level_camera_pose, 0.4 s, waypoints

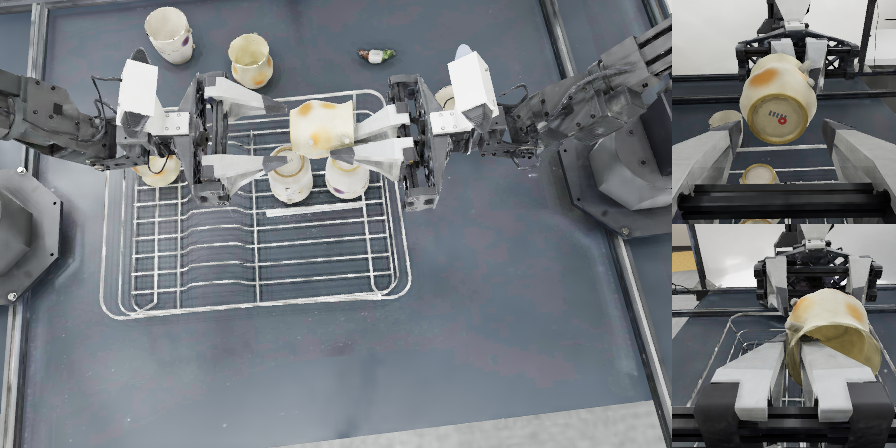R -4 574 289, -100 1 -10, -10 0 100, 6. L -77 582 309, 100 0 4, 4 0 -100, 61. Camera 794, -1 94 33, 100 2 0
R499643322400501490490500600006 L481646327600500504504500400061

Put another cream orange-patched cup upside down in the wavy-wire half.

R499643322401501490490500600000 L484645328600499503503500400062
